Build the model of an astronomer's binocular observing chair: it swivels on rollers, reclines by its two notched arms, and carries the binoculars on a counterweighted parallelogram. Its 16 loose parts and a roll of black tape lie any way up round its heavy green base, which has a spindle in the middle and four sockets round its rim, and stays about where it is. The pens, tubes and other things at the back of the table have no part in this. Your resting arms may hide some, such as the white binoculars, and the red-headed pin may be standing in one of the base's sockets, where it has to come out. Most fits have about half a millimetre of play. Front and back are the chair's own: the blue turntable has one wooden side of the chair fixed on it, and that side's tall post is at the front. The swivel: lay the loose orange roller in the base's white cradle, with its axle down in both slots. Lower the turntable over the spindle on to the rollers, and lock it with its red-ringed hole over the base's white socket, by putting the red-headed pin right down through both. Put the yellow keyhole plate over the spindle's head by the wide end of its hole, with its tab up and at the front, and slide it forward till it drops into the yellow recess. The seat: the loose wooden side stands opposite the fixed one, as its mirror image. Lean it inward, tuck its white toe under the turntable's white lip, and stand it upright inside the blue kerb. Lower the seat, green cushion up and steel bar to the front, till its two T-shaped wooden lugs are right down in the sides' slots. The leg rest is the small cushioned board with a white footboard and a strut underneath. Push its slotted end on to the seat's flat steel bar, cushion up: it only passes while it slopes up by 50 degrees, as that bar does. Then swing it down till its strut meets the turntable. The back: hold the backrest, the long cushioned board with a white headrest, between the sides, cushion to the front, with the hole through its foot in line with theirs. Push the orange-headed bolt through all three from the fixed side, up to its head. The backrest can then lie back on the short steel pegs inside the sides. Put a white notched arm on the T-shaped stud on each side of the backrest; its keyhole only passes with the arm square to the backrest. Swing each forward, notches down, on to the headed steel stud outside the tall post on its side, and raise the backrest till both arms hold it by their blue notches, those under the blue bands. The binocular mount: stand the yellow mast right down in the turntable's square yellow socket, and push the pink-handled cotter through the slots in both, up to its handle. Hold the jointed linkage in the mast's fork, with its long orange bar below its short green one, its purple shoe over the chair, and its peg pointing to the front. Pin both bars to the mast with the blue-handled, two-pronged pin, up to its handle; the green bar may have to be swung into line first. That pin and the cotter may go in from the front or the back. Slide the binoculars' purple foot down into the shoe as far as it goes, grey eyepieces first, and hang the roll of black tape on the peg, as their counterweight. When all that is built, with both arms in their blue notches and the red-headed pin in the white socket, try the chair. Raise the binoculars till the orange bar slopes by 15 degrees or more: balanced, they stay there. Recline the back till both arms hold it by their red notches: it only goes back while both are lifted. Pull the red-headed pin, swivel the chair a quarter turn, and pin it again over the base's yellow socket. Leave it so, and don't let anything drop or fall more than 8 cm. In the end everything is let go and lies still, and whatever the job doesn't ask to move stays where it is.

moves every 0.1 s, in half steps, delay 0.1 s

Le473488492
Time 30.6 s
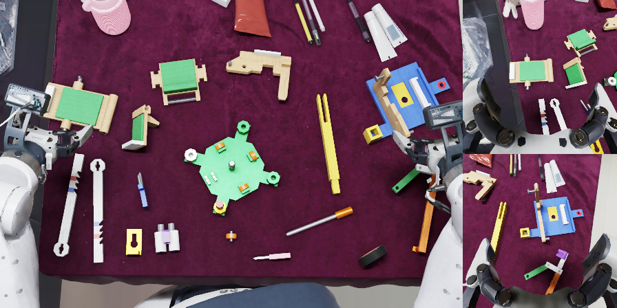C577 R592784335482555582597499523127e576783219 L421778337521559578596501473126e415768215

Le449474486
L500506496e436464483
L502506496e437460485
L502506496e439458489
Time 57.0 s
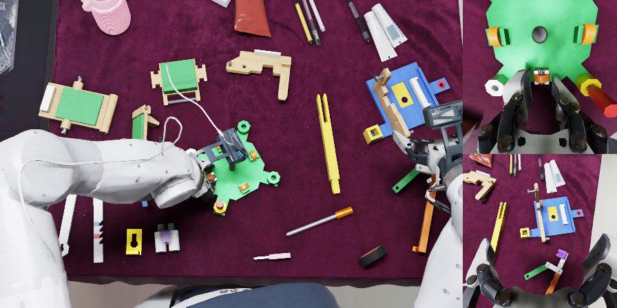C577 R592784335482555582597499523127e576783219 L489826315527595516548502412027e430700291

L502498502
L502498502
L502498502
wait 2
R497524512490496497460 L494474498
R492546527479492494460 L487450493
R487566541469490490460 L473428494502494496500
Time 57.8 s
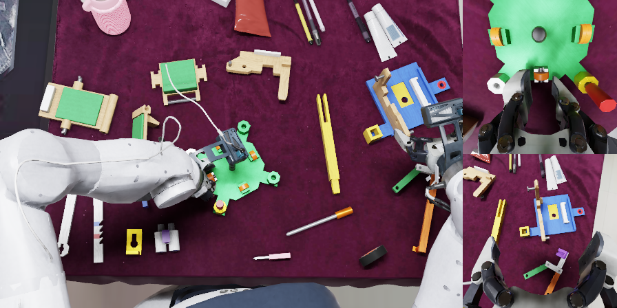C577 R592787337481559578597498524105e578783222 L488823315527595517548502412027e428698290

R484578547465488489460e556478568 L465420495502490494500
R480588556461484489460e559468582 L443422511505472482540
R482598556457484485463 L424428524508458471540
R482588554467488489479 L416446527506454471532
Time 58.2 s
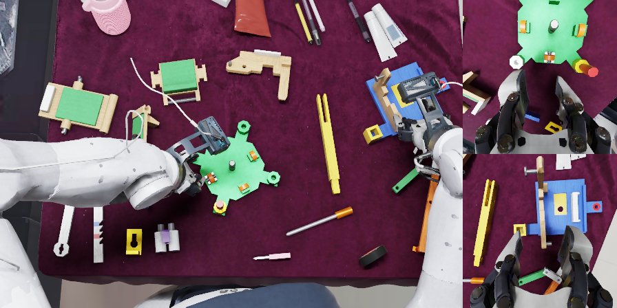C577 R589804346481579559594498533048e586778235 L480807316534591524559499419048e415688284

R480578550479492494491 L430456526506458473513
R488546527490496499500e511482535 L459476513503476484500
R491516509e513490511 L484494499500492496500
R504500502 L500500496
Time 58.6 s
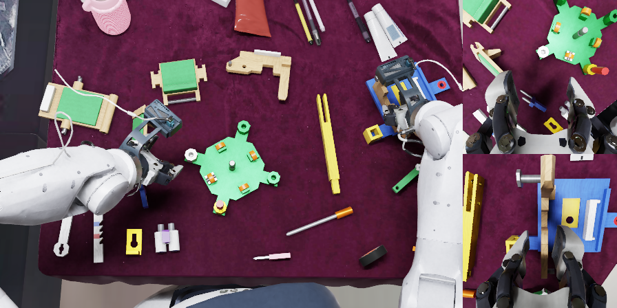C577 R587817353481586547593499538033e587774247 L469800321540585535575492434070e399687274

hold
hold
L500502496
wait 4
R499516508
R497528514
R497524508
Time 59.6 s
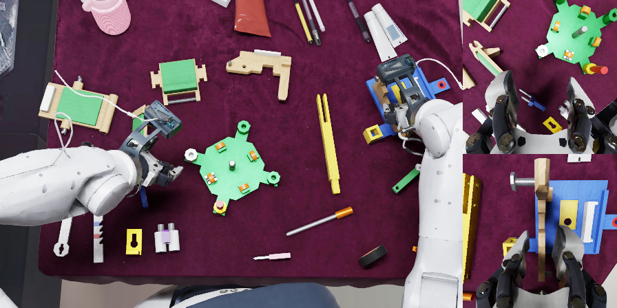C577 R587818354481586548593499538033e588773248 L469800320540585535575492434070e399687274

R493520509
R495520510
R493522509
R495518506
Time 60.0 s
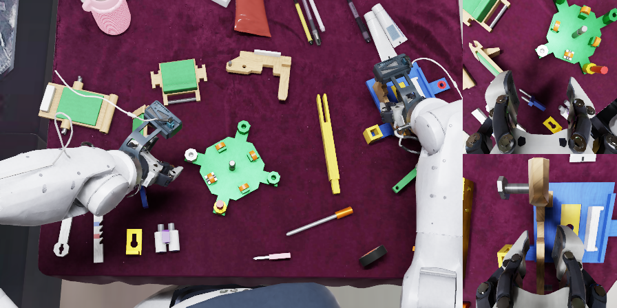C577 R586823357482586547593499537033e588772249 L469800320540585535575492434070e399687274

R494512504e508494505
R494510504e508494505
R498512506
R496512506
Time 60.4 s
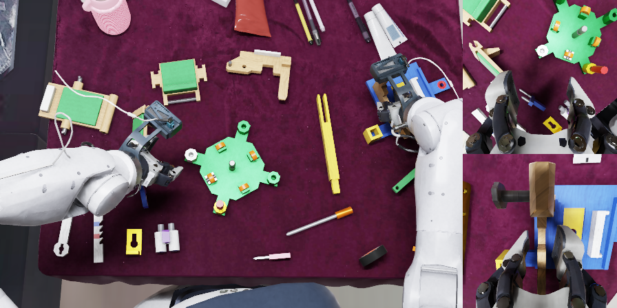C577 R585825358481586547593499538033e588772250 L469800320540585535575492434070e399687274

R496510504
R496508504
R498506502498500500467
R498502500498498500467
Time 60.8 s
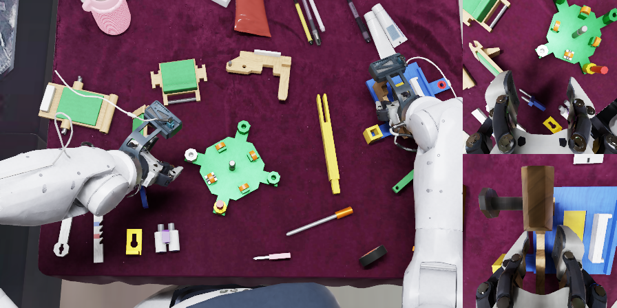C577 R585827359481586547593499538027e588771251 L469800320540585535575492434070e399687274

R496500500500498500479
R496500500500500500490
R498500500500500500490
R498500498500500500490
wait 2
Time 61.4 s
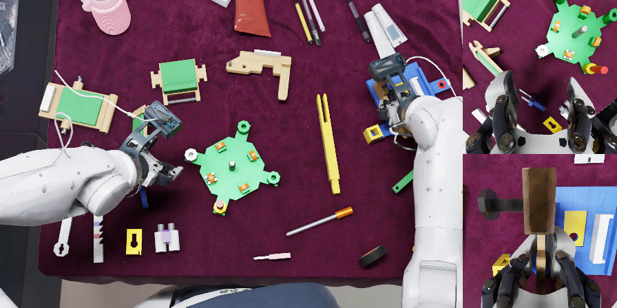C577 R585827359481587547593500538011e588771251 L469800320540585535575492434070e399687274

hold
hold
R498470498502498500490 L501496510504488494500
R498442498502494500490 L502490520507476487500
R487420491514472505490 L504486526509468481500
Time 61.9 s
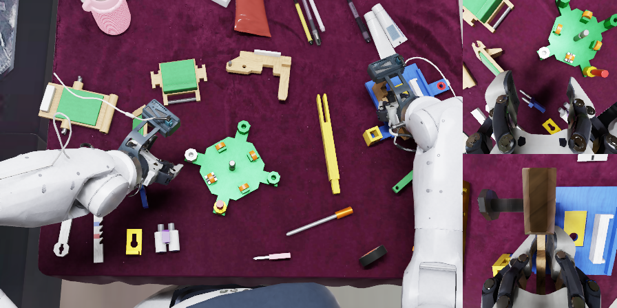C577 R584824357481587545592500539011e588772250 L469800322539583539579491439070e398688274

R482418477525454508490 L506482530510464479500
R481428463529444508490 L507482532512462477500
R479434460531440508490e575480458 L508484529510462477500
R477436460531438508490e585466465 L505492514505478488500
